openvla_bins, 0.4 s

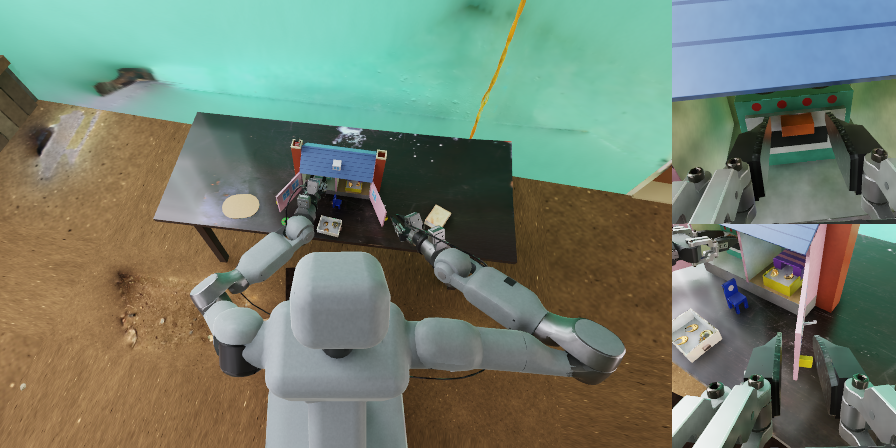R 201 -22 1238, -38 -45 81, 90 -39 21, 23. L -64 -196 1444, 20 -72 67, 98 19 -9, 35. Camera 1274, 1 -47 -88

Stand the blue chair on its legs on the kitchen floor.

128 128 128 128 128 128 60 131 158 108 128 129 130 115
